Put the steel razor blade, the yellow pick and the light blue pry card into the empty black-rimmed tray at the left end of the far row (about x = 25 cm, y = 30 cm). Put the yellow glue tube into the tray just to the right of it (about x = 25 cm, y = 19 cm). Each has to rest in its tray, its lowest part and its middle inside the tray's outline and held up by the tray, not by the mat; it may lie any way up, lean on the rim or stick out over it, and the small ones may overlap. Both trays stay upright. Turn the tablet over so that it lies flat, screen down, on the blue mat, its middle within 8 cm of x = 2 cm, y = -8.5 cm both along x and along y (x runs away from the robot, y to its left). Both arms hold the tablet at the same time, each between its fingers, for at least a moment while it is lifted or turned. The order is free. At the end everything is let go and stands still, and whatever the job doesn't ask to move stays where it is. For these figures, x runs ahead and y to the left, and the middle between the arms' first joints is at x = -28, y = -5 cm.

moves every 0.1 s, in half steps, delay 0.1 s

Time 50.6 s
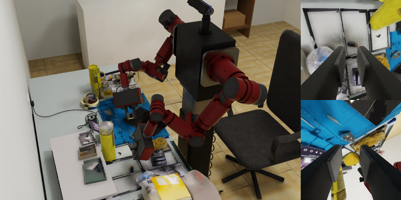C534 R474791637520574436593464488028e496765731 L480788559467593513480479596018e550766567

R525490496500514481500e507506505
R522490497500512483500e506506506
R516492497498510487500e506506506
R513494498499508491500e505506504
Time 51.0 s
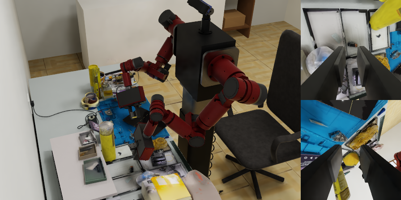C534 R478789636523572434586454480028e498766732 L480788559467593513480479596018e550766567

R511496500500506494500e503504503
R504498499e502502501
Re500500500
hold
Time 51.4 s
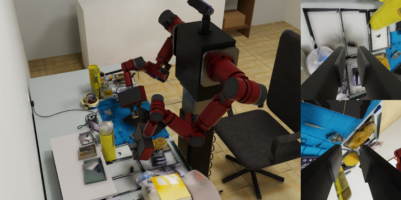C534 R480788636523571434584451477028e498767733 L480788559467593513480479596018e550766568

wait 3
L496504530506500500500e502502511
L482510608525502501500e502504537
L476508697549504499500e503504563
L484492751564504493500e503500580
L502468756567504486500e504494582
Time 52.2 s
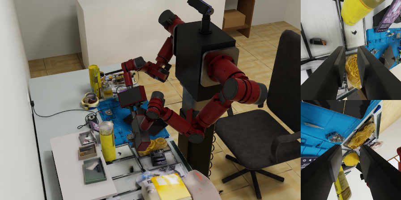C534 R480788636523571434584451477028e498767733 L476788589468587538480455587018e551766576

L516454716557504484500e503492569
L515464635536502489500e503494544
L508486550513502494500e502496518
L502498507
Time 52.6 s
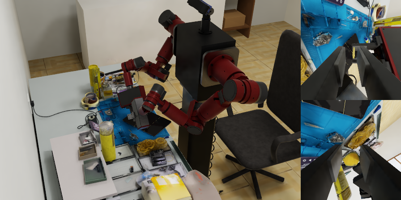C534 R480788636523571434584451477028e498767733 L478781628476571566476430567018e552765589

hold
hold
hold
L495512513e505502504
L487536536e510506512
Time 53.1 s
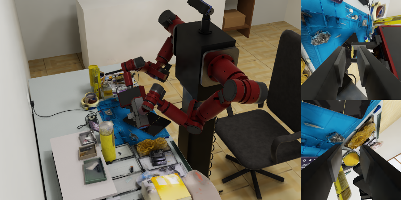C534 R480788636523571434584451477028e498767733 L477781628476571566476430567018e551765589

L488542538e512506513
L498520518e506504506
L501504503
hold
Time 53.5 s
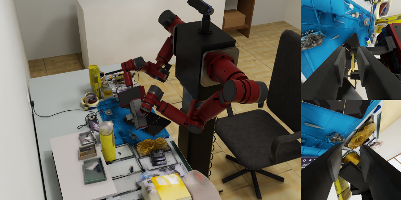C534 R480788636523571434584451477028e498767733 L475787633477571566476430567018e553766591

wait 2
L500500500500500500495
L500500500500500500495
L500500500500500500494
L500500500500500500495
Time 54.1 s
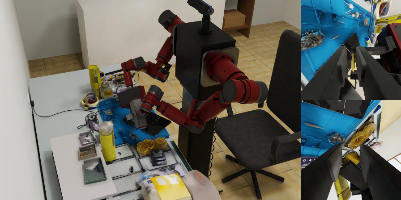C534 R480788636523571434584451477028e498767733 L475787633476571566476430567013e553766591

L500500500500500500495
L500500500500500500495
L500500500500500500495
hold
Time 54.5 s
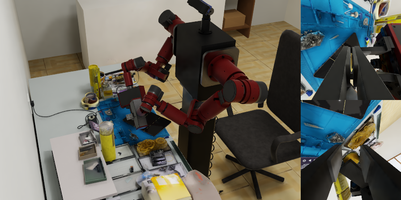C534 R480788636524571434584451477028e498767733 L475787634476571567476429567002e553766591

hold
hold
hold
L501502498500500500507
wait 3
R500500500501500498514
R500500500501500498508
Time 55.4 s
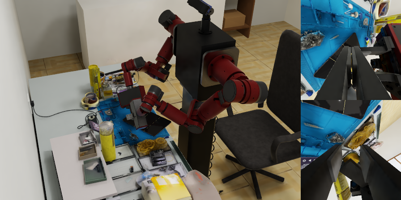C534 R480788636524571434584450477033e498767733 L475787634476571567476429567001e553766591

hold
hold
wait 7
L496506469492500504500e499502491
L491522384471500511500e496506464
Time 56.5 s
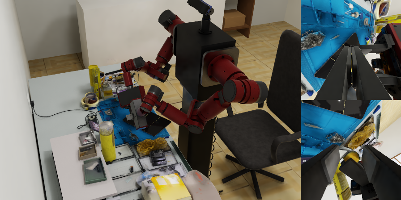C534 R480788636524571434583450477037e498767733 L475787632476572566477430568001e553766589

L489530288448498515500e492506433
L500516228435496515500e490504416
L516488223435496511500e489498411
L529472266446494504500e490492420
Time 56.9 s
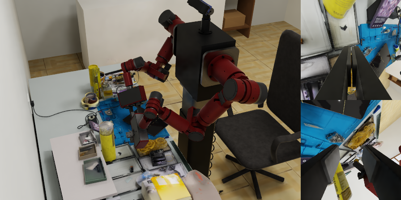C534 R480788636524571434583450477037e498767733 L476791585468589533482461590001e551767577

L525474352468494501500e495494449
L509486444489496500500e499496480
L501496492
hold
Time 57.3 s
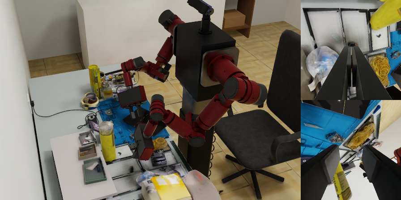C534 R480788636524571434583450477037e498767733 L480788559467593513480480596001e550766567

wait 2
L491500495497500501500e501500492
L473504482488500504500e501498467
L453510466476500506500e503496437
L443522452468500508500e505488415
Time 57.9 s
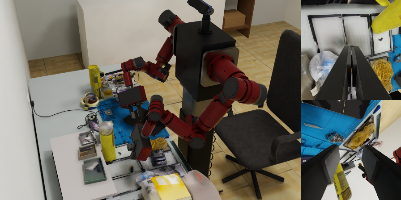C534 R480788636524571434583450477037e498767733 L475788557464593507480485597001e551765562

L446538442466500507500e510480402
L462556433465500502500e513472398
L480566425468500499500e515466404
L498568423473498497500e517466417
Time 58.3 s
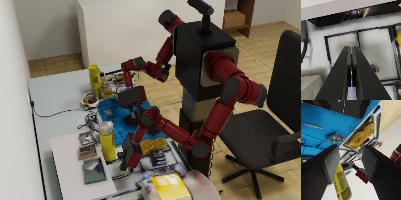C534 R480788636524571434583450477037e498767733 L464798545460590485480507598001e553761543

L508558431480498497500e516472438
L509536452488498498500e512482462
L506512479e504492484
L502500494
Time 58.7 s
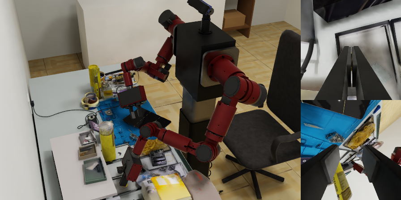C534 R480788636524571434583450477037e498767733 L465808534461588474479519596001e555756531

hold
hold
hold
L500500500500500500517
L500500500500500500517
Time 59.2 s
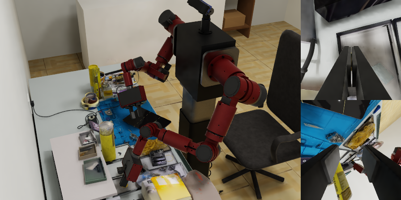C534 R480788636524571434583450477037e498767733 L465808533462588473479520596013e555756531

L500500500500500500505
hold
hold
hold
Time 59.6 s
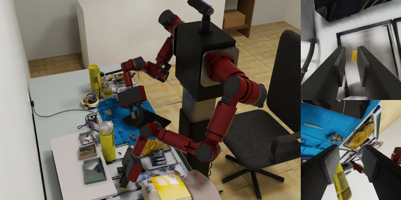C534 R480788636524571434583450477037e498767733 L465808533462588473479520596018e555756531

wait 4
L497492509502502501500e497504508
L493472531508502501500e492514527
L494448557516502502500e487526553
L502434573523502502500e484532575
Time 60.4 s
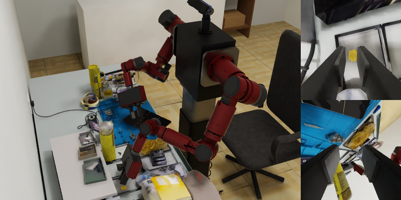C534 R480788636524571434583450477037e498767733 L464803537461589477479516597018e554758535

L518434574530500500500e484534592
L535444570534500499500e487530602
L549458564536500496500e491524603
L556474556534500493500e492514595
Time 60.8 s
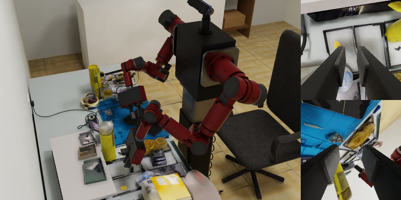C534 R480788636524571434583450477037e498767733 L471790551463593497480496598018e551764553

L548486545527500495500e496508575
L530496530518500496500e498504546
L510500512507500498500e500500517
hold
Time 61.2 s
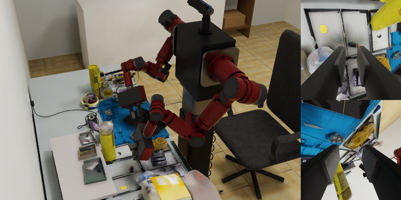C534 R480788636524571434583450477037e498767733 L479788559467593512479480596018e550766567

hold
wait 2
R497500503500502500500e502502501
R488504509503508497500e503504503
R477508517508518494500e505504504
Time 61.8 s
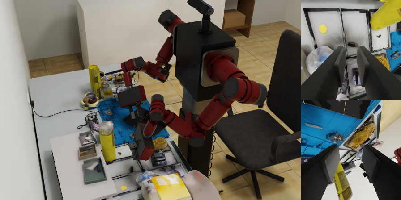C534 R479788637523571434582449474037e499767733 L480788559467593512479480596018e550766567

R465510528512528491500e509508505
R456514540513534488500e511510506
R448516549515542486500e513510507
R443518558518550485500e514512507
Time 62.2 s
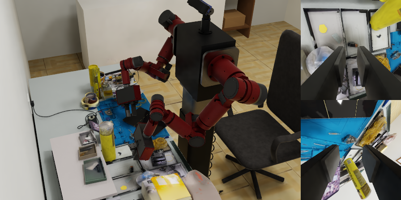C534 R470791644513576437570447451037e500769734 L480788559467593512479480596018e550766567

R442520568517556483500e516512508
R440522578517562483500e518514509
R442524590518566481500e518512509
R446524597516570480500e518512509
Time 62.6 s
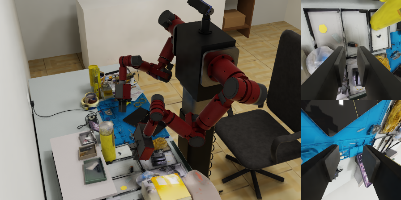C534 R455796663495585448525451417037e504772735 L480788559467593512479480596018e550766567

R452524604516572480500e519512507
R461524609516574480500e519512507
R470522608512574483500e518512509
R479522605510570484500e518512509
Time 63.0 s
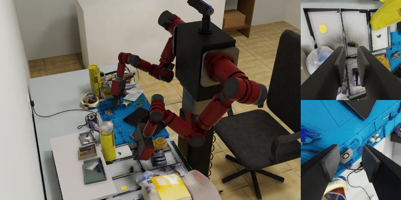C534 R446801688482592466467461414037e508774737 L480788559467593512479480596018e550766567

R489520602510564484500e517510506
R496516594509560486500e513508505
R501514579508552490500e513506505
R505512563507542492500e511506504
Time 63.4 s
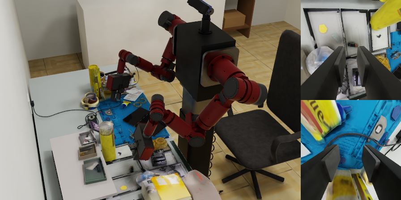C534 R444805706479596480431471433037e510776738 L480788559467593512479480596018e550766567

R505508546505530493500e508504503
R503504527501516496500e504502501
R501500509e504502501
hold
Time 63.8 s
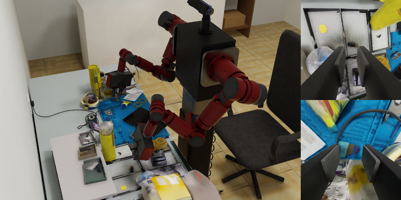C534 R445806715480597487419476447037e512776739 L480788559467593512479480596018e550766567

hold
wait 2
R500500500500500500464
R500500500500500500464
R500500500500500500481
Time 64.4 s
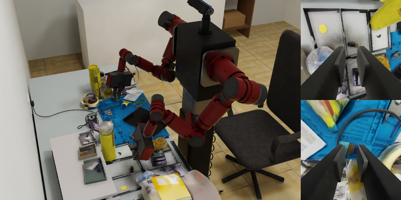C534 R445806715480597487418476447010e512776739 L480788559467593512479480596018e550766567

hold
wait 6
R502516501500504500500e511504504
R504542499500510500500e528512512
R508548501500508500500e529512515
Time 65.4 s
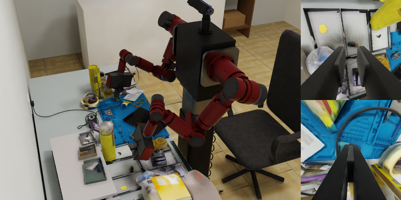C534 R445809715479597487417475450000e513777739 L480788559467593512479480596018e550766567

R507524505e516506508
R503506503
hold
hold
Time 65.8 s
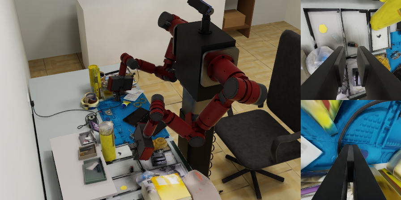C534 R446813715479597488416476452000e516778741 L480788559467593512479480596018e550766567

hold
hold
R500502500
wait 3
R500498500
R502496501
hold
R500500500
R500504500
hold
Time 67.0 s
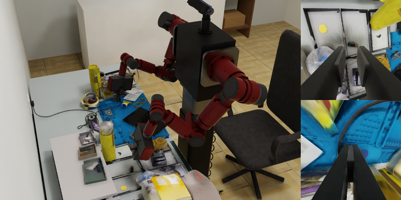C534 R446813715479597487416475452000e516778741 L480788559467593512479480596018e550766567

hold
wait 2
R500500494
R502500488
R503498486
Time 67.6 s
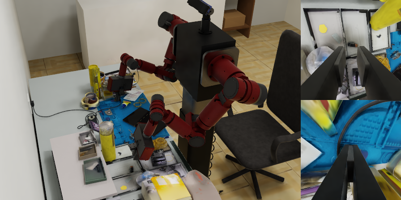C534 R446813714479597488416475452000e516778740 L480788559467593512479480596018e550766567

R503498486
R502498484
R500498483
R499498485
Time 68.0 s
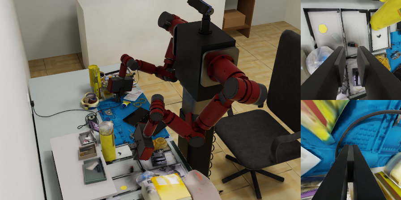C534 R446813711479597488416476452000e516777738 L480788559467593512479480596018e550766567

R499500485
R497500484
R497500486
R497500486
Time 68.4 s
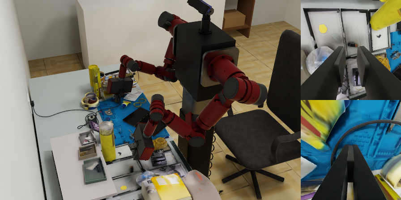C534 R446813708479597488416476452000e516777737 L480788559467593512479480596018e550766567

R497500486
R495500485
R492500487
R491500488
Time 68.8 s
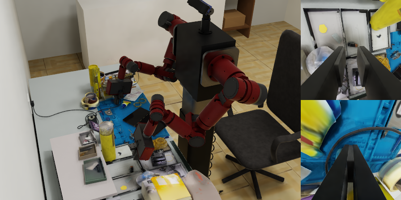C534 R445813705479597488416476452000e515776735 L480788559467593512479480596018e550766567

R491500490
R488500492
R488500492
R487500493
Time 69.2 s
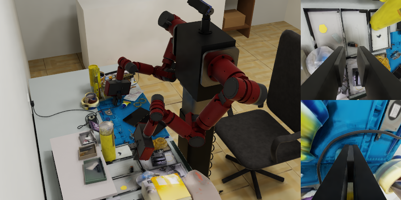C534 R443813703479597488416476451000e513775735 L480788559467593512479480596018e550766567

R487498495
R487498495
R487500495
R492500499
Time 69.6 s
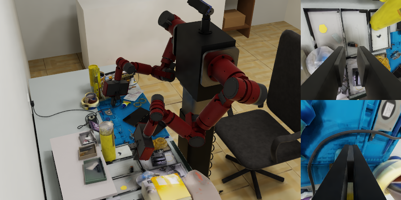C534 R440813701479597487416476451000e510774734 L480788559467593512479480596018e550766567

hold
R500490500
R500478500
R498466499500500500536
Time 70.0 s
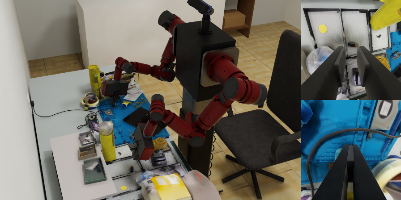C534 R439812702479597488416476452000e509773734 L480788559467593512479480596018e550766567

R498460499500500500536
R498476499499500502522e488496504
R498492499e495502509
hold
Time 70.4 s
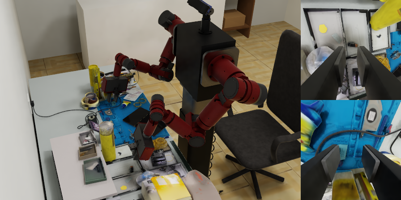C534 R439806701479597487416476451036e507772733 L480788559467593512479480596018e550766567

hold
hold
R500506500501504496500e494496498
R504520501505510487500e481490493
R507532505511516476500e469482491
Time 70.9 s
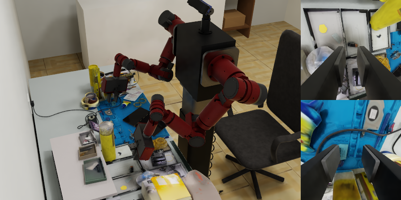C534 R440807702482598489414479453036e505772733 L480788559467593512479480596018e550766567

R506534506514522473500e462478488
R506528508513520477500e465478490
R506516506507512486500e479486494
R501504503502504494500e492494497
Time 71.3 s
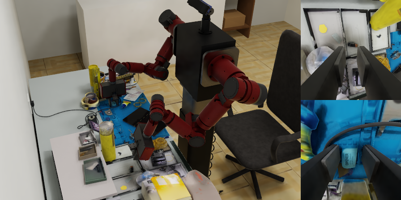C534 R442815703500600500406500466036e499768731 L480788559467593512479480596018e550766567

hold
hold
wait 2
R502500501
R502502501
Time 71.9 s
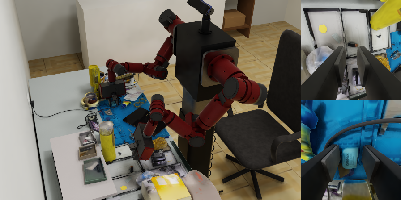C534 R442815703500600500406500466036e498767731 L480788559467593512479480596018e550766567

R500502500500500500495
R500502500500500500495
R502500501500500500495
R502500501500500500495
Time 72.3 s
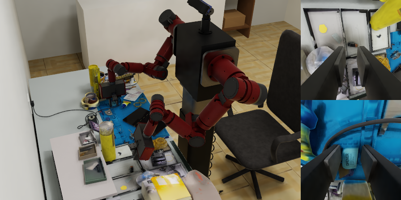C534 R442815703500600500406500466031e498767731 L480788559467593512479480596018e550766567

R500502500500500500495
R500500500500500500495
R502500501500500500495
R502500501500500500495
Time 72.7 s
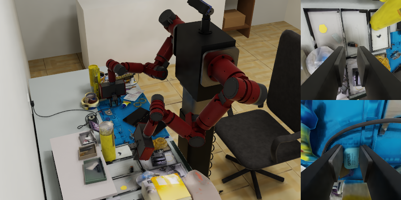C534 R442815703500600500406500466025e498767731 L480788559467593512479480596018e550766567

R500500500500500500495
R500500500500500500495
R500500500500500500495
R500500500500500500509
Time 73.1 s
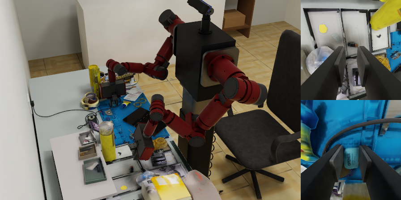C534 R442815704500600500406500466024e498767731 L480788559467593512479480596018e550766567

hold
hold
hold
R500496500500500500506
R500492500
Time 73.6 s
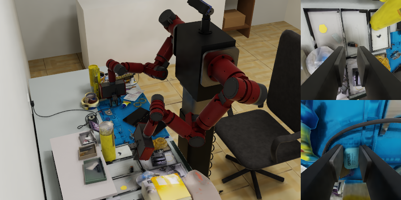C534 R442815704500600500406500466025e498767731 L480788559467593512479480596018e550766567

R500474500
R500456500
R497446497
R497444497
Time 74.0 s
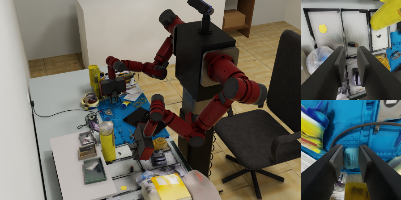C534 R442807704501600500406501466025e497766729 L480788559467593512479480596018e550766567

R497468497
R499492497
R500498500
hold
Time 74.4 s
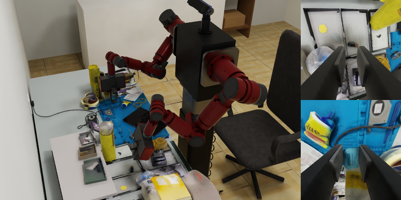C534 R442802703500600500406500466025e495764728 L480788559467593512479480596018e550766567

hold
Re500500500
R499500496499496502500e500500500
R497500490497488501500e500500500
R498500487495482502500e499500502
R498498482494478504500e499502502
R497498480494474504500e499500502
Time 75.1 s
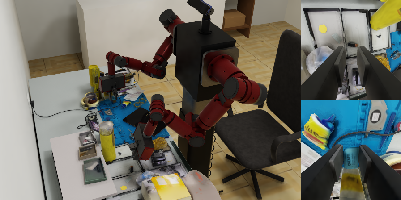C534 R442802701499600497410497456025e495764728 L480788559467593512479480596018e550766567

R496498475494468504500e497500501
R497498471494464506500e499500504
R499498468492460506500e499500504
R499496466491456507500e499500504
